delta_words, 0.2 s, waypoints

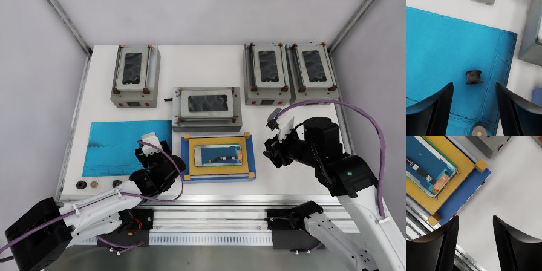R 209 650 194, -49 71 51, 71 0 70, 45. L -181 775 226, -30 40 87, 94 0 33, 54. Camera 844, 0 94 34, 100 0 0

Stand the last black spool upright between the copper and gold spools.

R right 0 tipaway 0 open 1 L left 1 down 2 near 2 tipaway 0 open 1
